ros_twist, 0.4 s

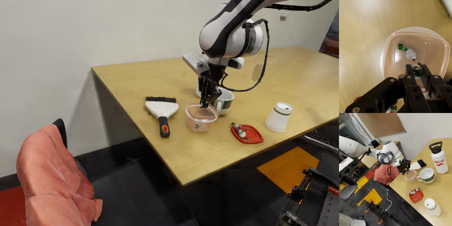R 604 -148 113, 3 1 -100, 87 -49 3, 17. Camera 261 540 534, 49 -68 -54, -75 -64 12

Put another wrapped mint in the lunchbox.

twist: {linear: {x: -0.004, y: -0.002, z: -0.108}, angular: {x: 0.02, y: 0.00, z: 0.00}}
gripper: {position: 0.000}
